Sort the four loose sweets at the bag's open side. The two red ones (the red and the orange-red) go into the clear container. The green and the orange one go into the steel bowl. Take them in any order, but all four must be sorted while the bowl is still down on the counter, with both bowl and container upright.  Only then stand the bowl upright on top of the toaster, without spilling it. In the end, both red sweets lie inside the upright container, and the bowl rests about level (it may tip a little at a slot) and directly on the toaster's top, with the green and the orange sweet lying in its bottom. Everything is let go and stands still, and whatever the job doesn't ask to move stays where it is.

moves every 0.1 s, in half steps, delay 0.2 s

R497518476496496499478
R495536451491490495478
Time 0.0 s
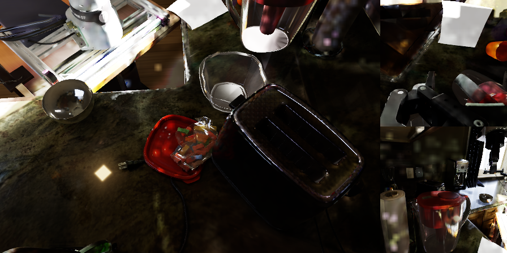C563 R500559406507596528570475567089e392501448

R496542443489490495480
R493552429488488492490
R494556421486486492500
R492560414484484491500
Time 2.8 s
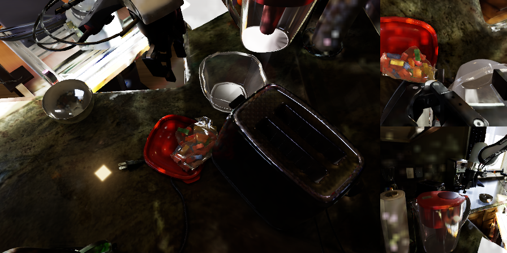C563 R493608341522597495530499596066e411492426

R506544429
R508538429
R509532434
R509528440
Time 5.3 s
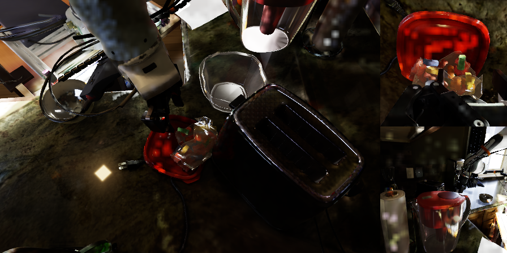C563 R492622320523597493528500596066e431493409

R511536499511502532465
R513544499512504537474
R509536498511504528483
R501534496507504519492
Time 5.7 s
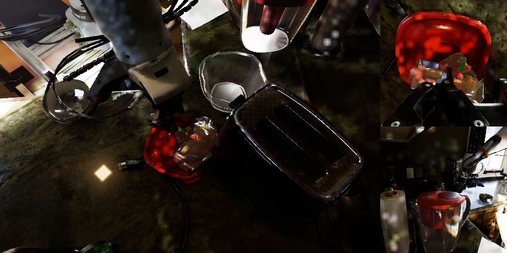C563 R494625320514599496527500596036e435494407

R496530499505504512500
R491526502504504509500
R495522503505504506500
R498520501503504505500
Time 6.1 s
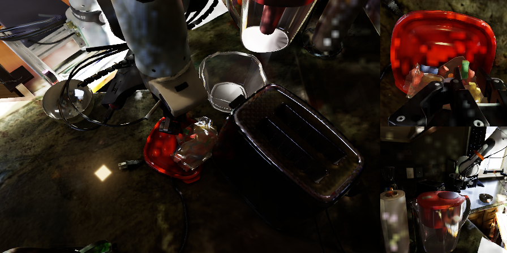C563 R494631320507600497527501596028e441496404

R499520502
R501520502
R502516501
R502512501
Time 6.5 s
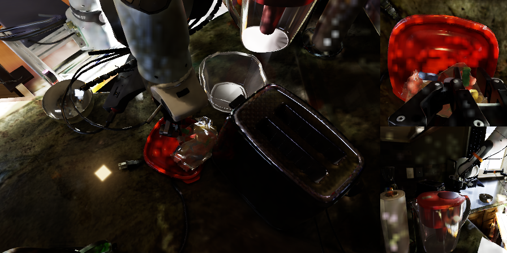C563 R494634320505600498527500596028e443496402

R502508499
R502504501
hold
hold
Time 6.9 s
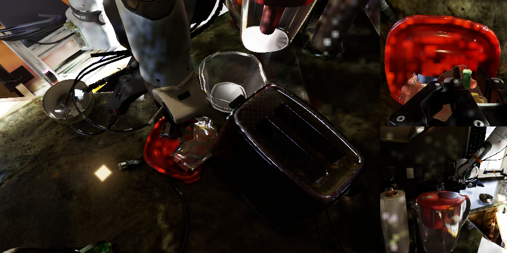C563 R494635320505600498528500596028e445497402

hold
hold
hold
R499500498500504500473
R499500498500502500473
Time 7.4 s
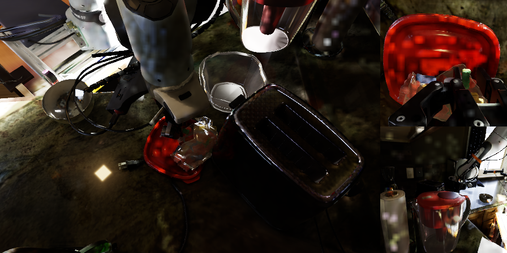C563 R494635320505600498528500596028e445497402

R500500500500502500476
R500500500500500500485
R500500500500500500492
R500500500500500500493
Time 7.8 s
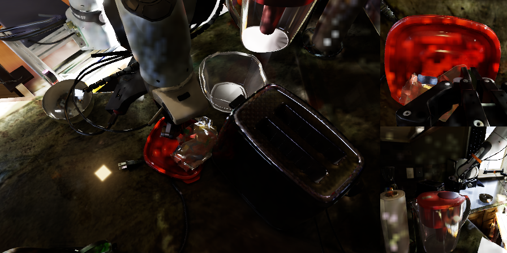C563 R494635320505600498529500596008e444497402

R500500500500500500493
R500500500500500500493
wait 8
R491478502
R484456504500502500494
R457424512501508502494
R429394523503512503494
R406400535505514504494
R393418546506514502494
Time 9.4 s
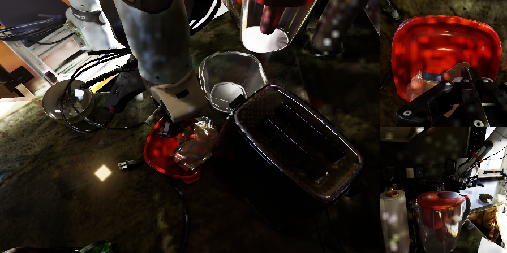C563 R492629318503600497532502595007e440495404

R388442555506514502494
R414466554506510502494
R415478555505508504494
R412486554505508504494
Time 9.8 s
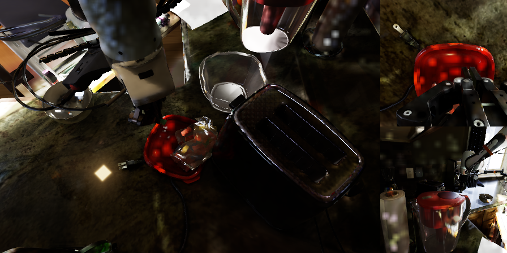C563 R478619320503600498539501592007e427492410

R401488555505510504494
R418490547505508504494
R415486548503508503494
R413486550503508503494
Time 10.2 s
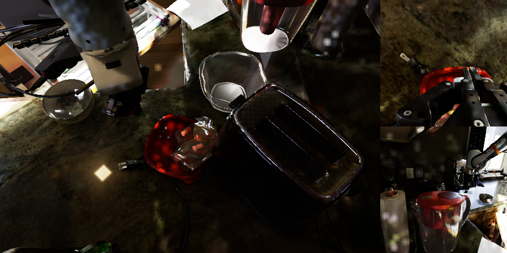C563 R467618324501600499544501590007e419491416

R401486553503510503494
R420488548504508501494
R417488549504510501494
R415488548503510503494
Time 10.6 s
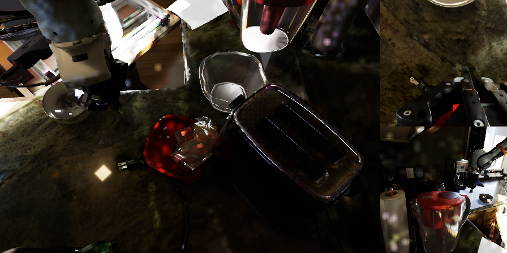C563 R455617327499600499549501587007e413492422

R404490551505512504494
R426492545503510503494
R424490547504506501494
R422490548
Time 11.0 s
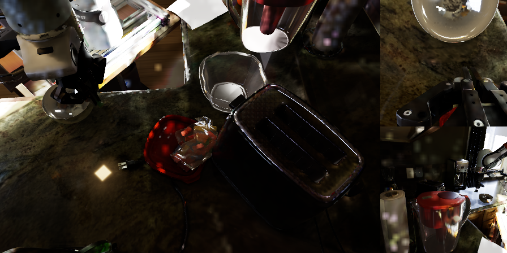C563 R443616330498600501554501584007e408492428

R422492546
R416502546
R411514549502494499494
R433516543502492499494
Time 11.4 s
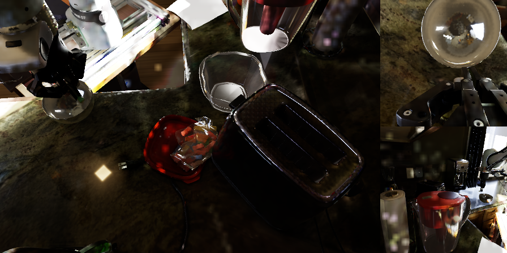C563 R432615332497600501557501582007e404494434

R458536538502492499494
R481554530501492498494
R493570523500492500494
R495578517500492500494
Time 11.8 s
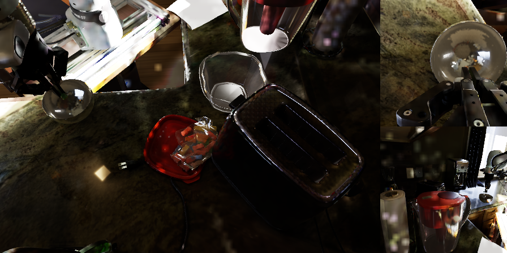C563 R424618336498600502557500582007e402494437

R494574513500494500494
R495564509502494501494
R498552508502492501494
R500544508502492501494
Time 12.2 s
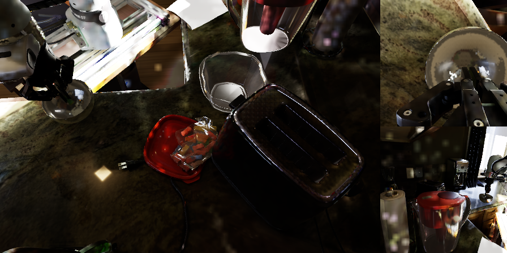C563 R423628337498600501557500582007e404493432

R502536509500494500494
R502532509500494500494
R503530511501494498494
R503528511501494498494
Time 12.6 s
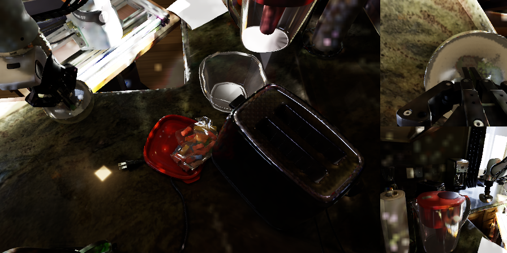C563 R423632337497600501557501582007e407492426

R505528512501494498494
R505522512501494498494
R505516510501494498494
R505512510501494496522
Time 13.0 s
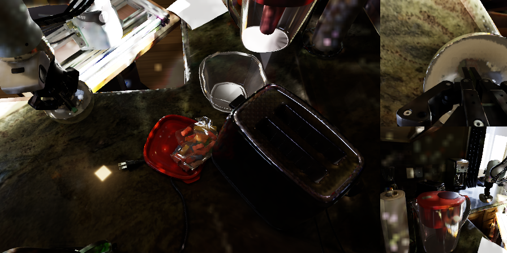C563 R422635337496600501557501582007e409492424

R505508510501494496522
R507508510501494496520
R507506510501496496511
R507506510
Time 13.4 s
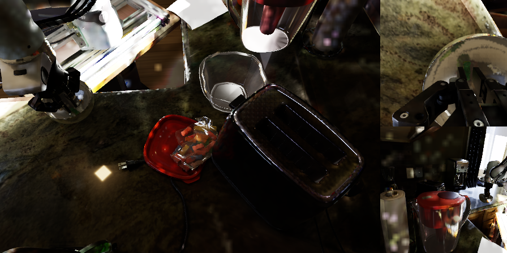C563 R422636337496600501556501583026e409492423

R506504508
R505502506
hold
hold
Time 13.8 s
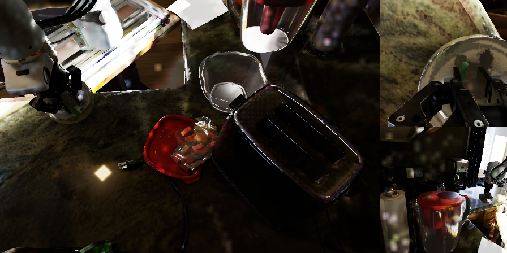C563 R423637338497600502555500584029e409492422

hold
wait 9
R498470499
R500440500
R500404500
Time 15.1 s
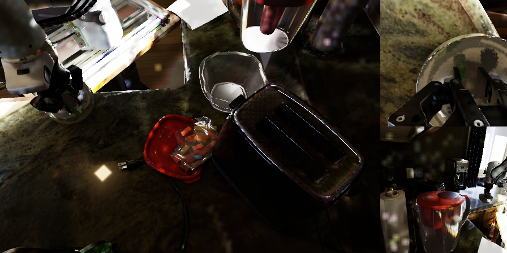C563 R424637338498600501555500584029e407492425

R496378499
R519388491499504502514
R542410485497508503514
R549440487499510504511
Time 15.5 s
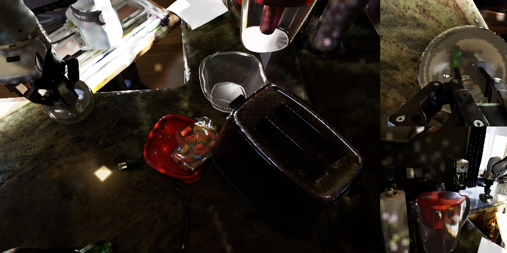C563 R426624338500600502554499584031e403494433

R565470485501512504500
R576490482503514505500
R584502476505514506500
R588508469504514507500
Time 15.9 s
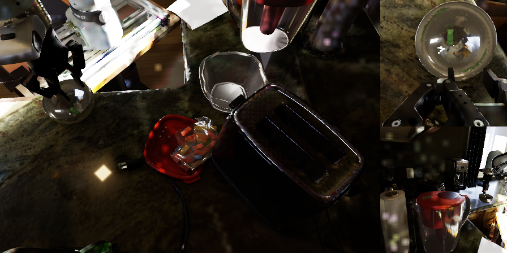C563 R435617336502600499557500582043e401495437

R590512462502516507500
R592516456500516506500
R594518456500516506500
R594518456498516506500
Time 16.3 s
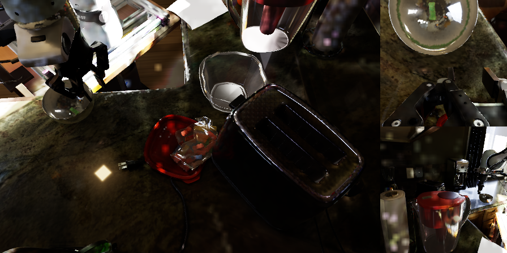C563 R449617335503600500562498579043e405493431

R596518457498516506500
R598520456498516506500
R600520456498516506500
R600522456498516506500
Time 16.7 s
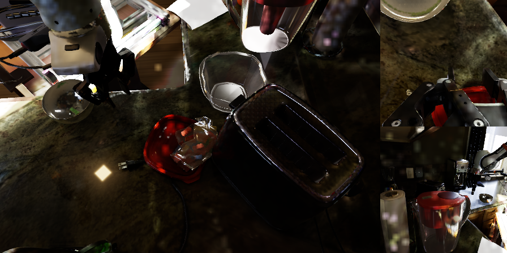C563 R463618331504600499566498575043e412492423

R602522457498514506500
R603524459501512504500
R599524460501510504500
R576522466500506506500
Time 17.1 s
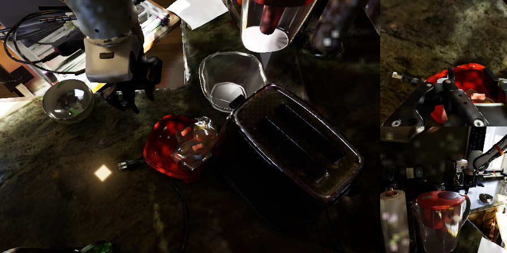C563 R477619327505600498571498571043e421491416

R565522469500504506500
R558520473500504506500
R555518476501504504500
R552518480501504504500
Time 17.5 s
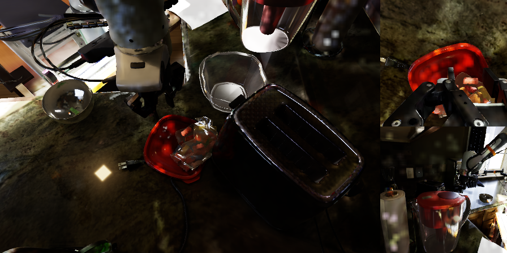C563 R486621324504600498572498570043e429492411

R547518482501504504500
R540516484500504506500
R537516486500502506500
R534516489
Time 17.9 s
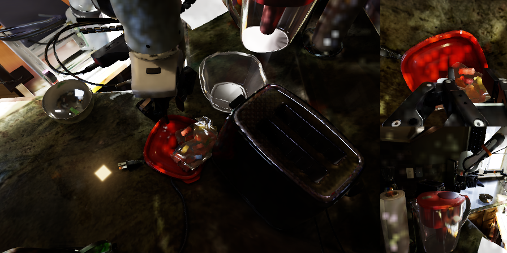C563 R491621322504600497572498569043e433493409

R534516491
R534516491
R527516493
R523516494
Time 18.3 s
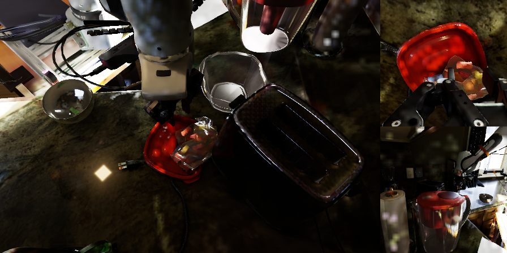C563 R494621321504600497572499570043e435493408

R516516496
R515514498
R515514498
R515512498
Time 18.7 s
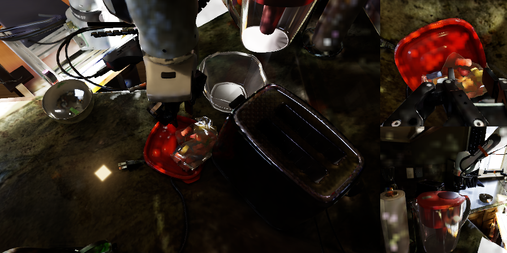C563 R495622321504600497572499570043e436494407

R513512499
R508510500
R502506501
hold
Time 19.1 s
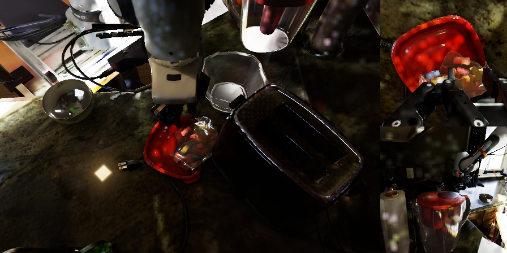C563 R497623320503600497573500569043e438494406

R496496501
R495494503
R495494503
R495496503
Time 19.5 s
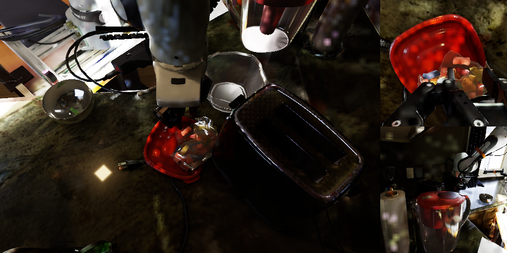C563 R498624320502600498573500569043e439495405

R495496503
R495496503
R496496501
R498496501
R497498503
R497500503
R497500503
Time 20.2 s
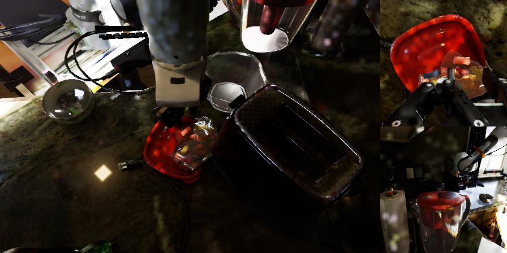C563 R498623320502600498573500569043e439495405

R497502503
R497502503
R497502503
hold
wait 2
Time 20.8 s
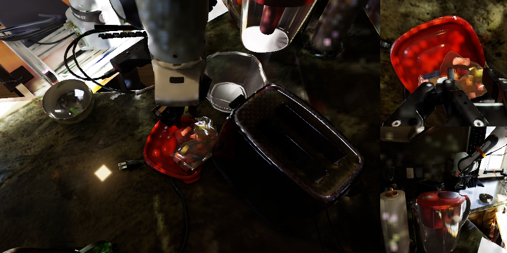C563 R497623321502600498573500569043e439494405

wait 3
R501522498498500499500
R501540498
R501550498498502499500
R504554495
R507552492
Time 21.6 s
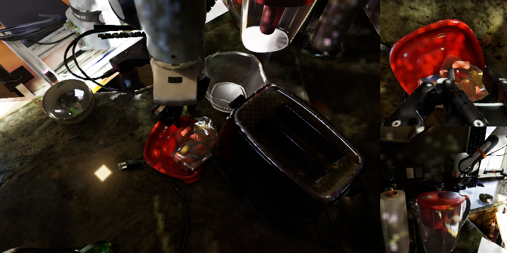C563 R496626322502600498573500568043e439495405

R510548488
R512542489
R512536489
R512530489
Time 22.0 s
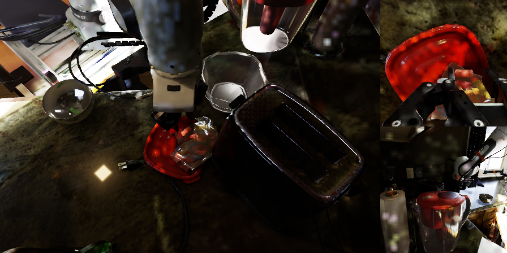C563 R496631322501600498574500568043e442496403

R512530489
R512530489
R512528489
R511524491
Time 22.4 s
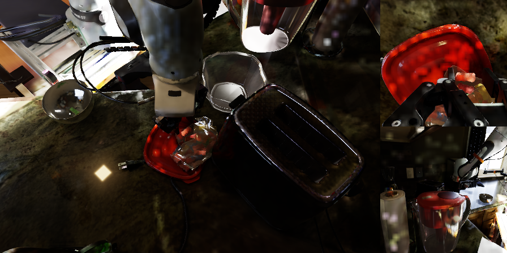C563 R496634322501600498574500567043e444497402

R511520491
R511516491
R509514490
R509512490
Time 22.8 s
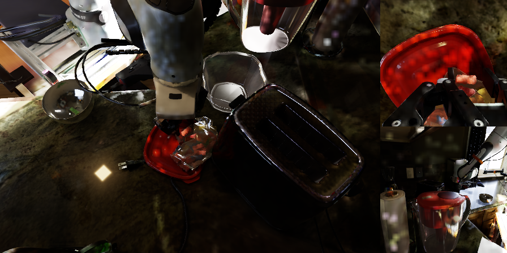C563 R496635322501600498574500568043e445497401

R509512490
R509512492
R506510493
R504506493500500500460
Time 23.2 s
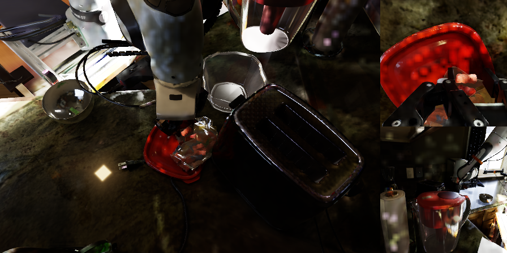C563 R497636321502600498574500568043e445497401

R504500495500500500460
R504496495500500500461
R503496497500500500470
R502498499500500500475
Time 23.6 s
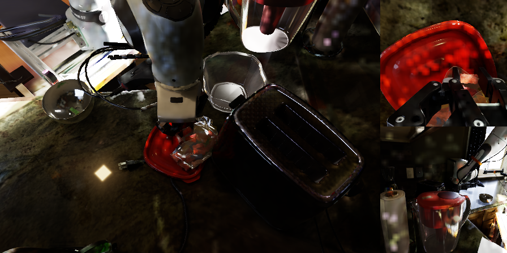C563 R497637321502600497574500568025e446498400

R500500500500500500476
R500500500500500500476
hold
hold
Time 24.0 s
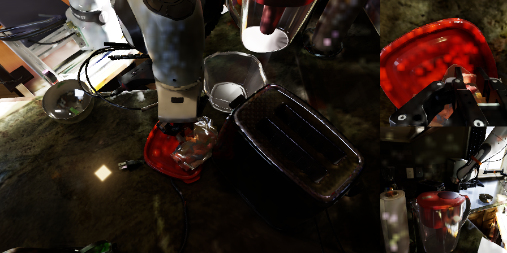C563 R497637320502600497573500568024e446498401

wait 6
R498478506
R499456510500498500490
R506418523500492500490
R512384539502484501490
R538364542502480501490
R559358542502478501490
R572382531499478502490
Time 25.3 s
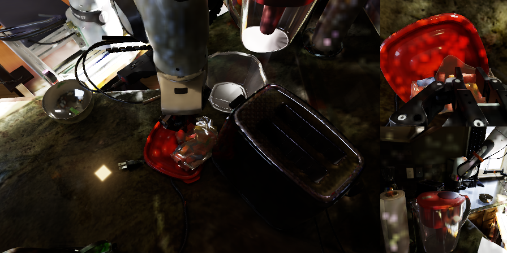C563 R501626322503600497569500572024e442496404

R575412520499480504490
R574438509498482506490
R549466504500486506490
R545478517500486508490
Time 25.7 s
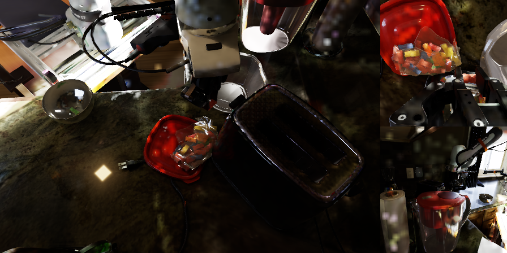C563 R514610325506600497561498579024e437493409

R546486534500482508490
R553486549500480506490
R541492568500480506490
R522498581500482506490
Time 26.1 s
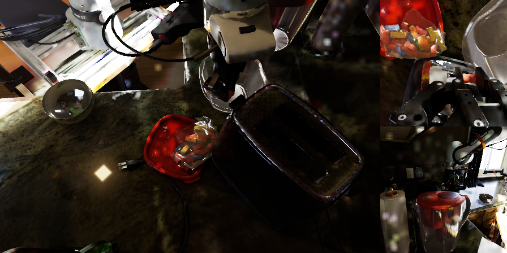C563 R522607329506600497555499583024e440494409

R505504589498484506490
R494516594498490506490
R486524598498494506490
R483516572
